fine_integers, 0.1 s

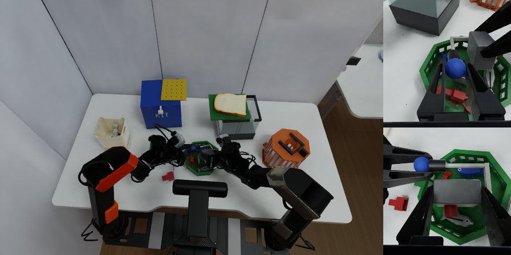R 283 -39 88, 60 59 -54, 45 -81 -38, 54. L 297 22 90, 45 -83 -33, -87 -48 3, 23. Camera -150 5 933, 55 3 -84, 6 -100 0
28328,-3859,8811,-23270,-3613,-10427,5389,29743,2183,9033,18707,-10743,13042,2270

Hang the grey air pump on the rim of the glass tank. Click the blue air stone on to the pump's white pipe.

28487,-4006,8875,-23341,-3499,-10512,1253,29639,2573,9249,18729,-10808,13008,0
